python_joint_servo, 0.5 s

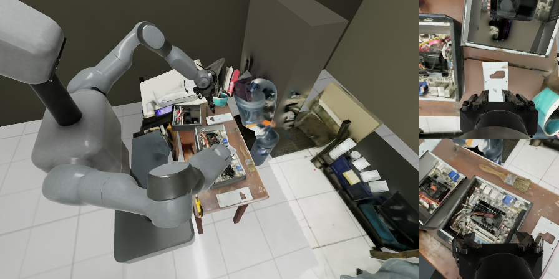R joints 54 61 -116 96 132 -28 7, 528 -98 108, 21 26 -94, 56 -82 -10, 89. L joints -56 -66 144 -76 30 -27 -3, 597 358 91, 22 -1 -97, 4 100 0, 31. Camera 325 -527 1024, 16 57 -81, 96 -27 0
right.servo_j([0.950, 1.058, -2.030, 1.671, 2.296, -0.489, 0.121])
right.gripper.move(0.089)
left.servo_j([-0.977, -1.154, 2.521, -1.323, 0.516, -0.463, -0.046])
left.gripper.move(0.031)

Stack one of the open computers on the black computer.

right.servo_j([0.942, 1.125, -2.039, 1.707, 2.120, -0.397, -0.051])
left.servo_j([-1.002, -1.170, 2.499, -1.407, 0.494, -0.384, 0.005])
left.gripper.move(0.032)
